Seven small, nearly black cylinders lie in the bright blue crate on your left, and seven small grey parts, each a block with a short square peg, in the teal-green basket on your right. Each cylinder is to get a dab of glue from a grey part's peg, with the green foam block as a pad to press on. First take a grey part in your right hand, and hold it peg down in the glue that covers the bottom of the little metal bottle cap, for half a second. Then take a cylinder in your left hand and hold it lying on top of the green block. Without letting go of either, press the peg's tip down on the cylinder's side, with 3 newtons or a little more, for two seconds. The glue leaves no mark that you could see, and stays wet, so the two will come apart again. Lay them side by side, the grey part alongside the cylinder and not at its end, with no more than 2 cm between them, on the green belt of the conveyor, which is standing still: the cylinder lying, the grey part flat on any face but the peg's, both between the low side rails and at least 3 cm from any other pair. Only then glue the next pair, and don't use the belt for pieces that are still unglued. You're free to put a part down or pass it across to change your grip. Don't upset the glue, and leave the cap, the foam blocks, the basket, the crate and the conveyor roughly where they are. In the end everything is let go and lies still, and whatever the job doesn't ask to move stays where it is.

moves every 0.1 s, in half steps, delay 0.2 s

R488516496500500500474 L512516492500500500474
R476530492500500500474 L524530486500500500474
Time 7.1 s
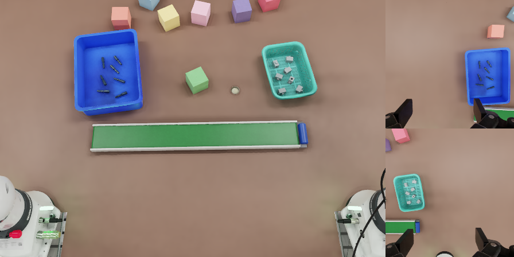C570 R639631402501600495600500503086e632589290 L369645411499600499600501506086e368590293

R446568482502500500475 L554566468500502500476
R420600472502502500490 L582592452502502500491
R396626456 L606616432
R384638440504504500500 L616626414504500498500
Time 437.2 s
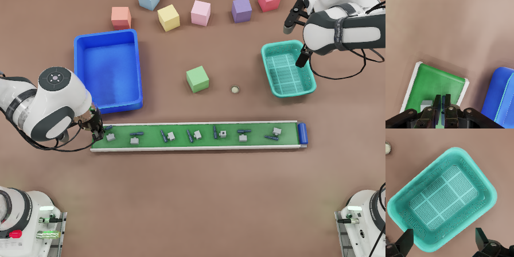C570 R588727396500600501549499587086e620594303 L420748339501600501463500593008e376589286

L498526502
L500522502498500502514
L500520502498500502506
L500520502498500502506
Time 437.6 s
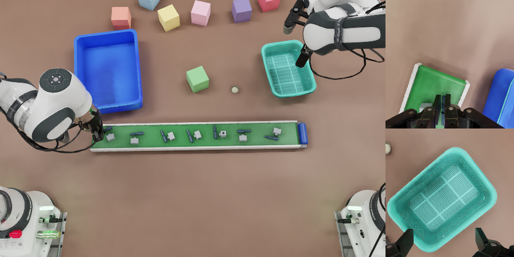C570 R588727396500600501549499587086e620594303 L419749339501600500463500593008e377589287

L500520502
L502518502
L502514502
L506508504
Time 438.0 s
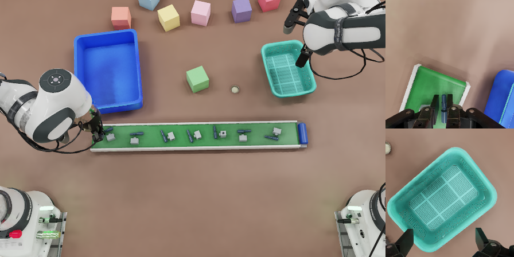C570 R588727396500600501549499587086e620594303 L419750339501600500463500593013e378590288

L506502504
L506500502
L504498498
L502498496
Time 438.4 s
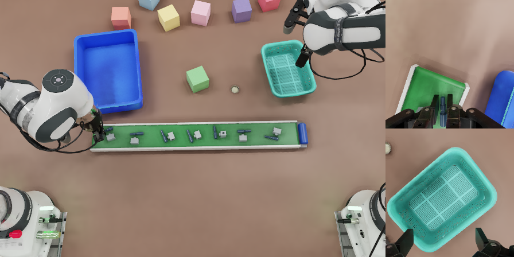C570 R588727396500600501549499587086e620594303 L419752340500600500463500593013e380590290

L500496496
L500492494
L498482494
L496472494
L494448496
L494426498
L492398528
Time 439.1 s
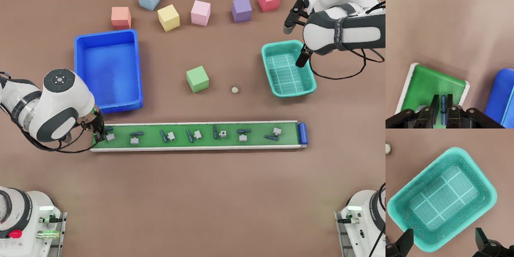C570 R588727396500600501549499587086e620594303 L420752340500600500463500593013e380590289

L486380556
L478380604e440488440
L467390640e468494474
L461408656
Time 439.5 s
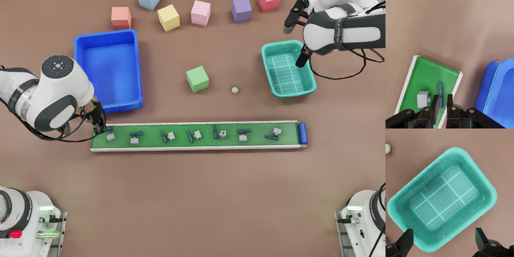C570 R588727396500600501549499587086e620594303 L421742344501600498462502593013e374589285

L465426654
L474446628500500504540
L480466606498500506540
L484482572496500506540
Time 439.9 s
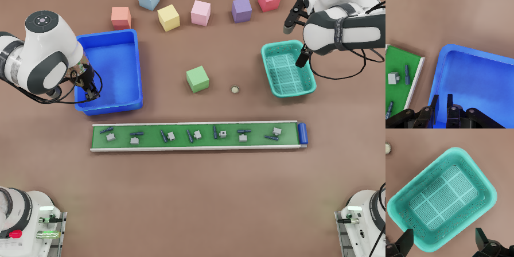C570 R588727396500600501549499587086e620594303 L418727369503600501463500593015e372589285

L484490548496500504540
L484492526496498504540
L482490512496498502535
L480488504496498502524
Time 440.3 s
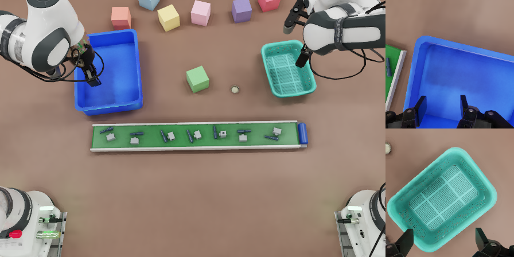C570 R588727396500600501549499587086e620594303 L418725378501600501464499593056e375590289

L480488502498498502512
L480488502
L480488502
L482488502
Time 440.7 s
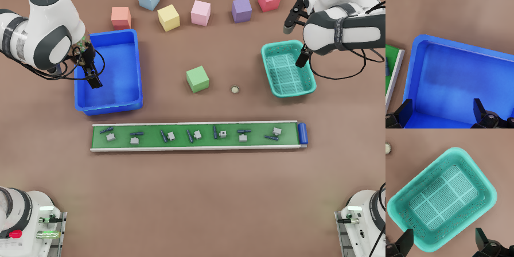C570 R588727396500600501549499587086e620594303 L418726378501600500464500593086e375590291

L488488502
L494490498
L498492496
L500494494
